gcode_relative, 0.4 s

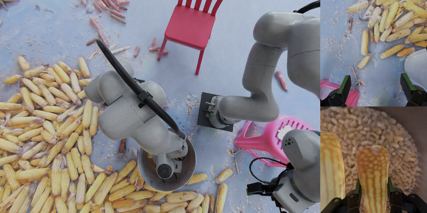R 339 39 67, -6 8 -100, 66 75 2, 47. L 348 386 503, 45 -1 -89, 0 -100 1, 91. Camera 212 -40 1145, -20 -4 -98, -21 98 0

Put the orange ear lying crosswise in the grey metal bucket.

T1 G91 G1 X0.2 Y0.1 Z0.7 A0.0 B0.0 C0.0 S7.3
